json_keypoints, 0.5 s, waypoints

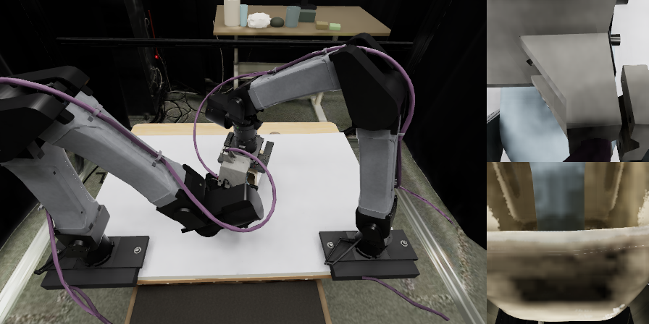R 273 -50 60, 17 -7 -98, 34 94 -1, 81. L 114 6 40, 79 -29 -55, -36 -93 -3, 71. Camera -255 -1 572, 70 -4 -71, -4 -100 2
{"right": {"points": [252.0, -42.0, 178.2, 255.6, -97.7, 60.6, 289.6, -2.6, 60.0]}, "left": {"points": [19.5, 40.2, 106.1, 97.3, -36.7, 38.7, 130.3, 48.4, 41.6]}}

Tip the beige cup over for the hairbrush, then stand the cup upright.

{"right": {"points": [250.9, -37.5, 198.8, 254.1, -84.2, 81.2, 281.9, -9.0, 79.5]}, "left": {"points": [19.3, 55.3, 136.0, 95.0, -18.6, 69.4, 122.3, 45.7, 65.8]}}
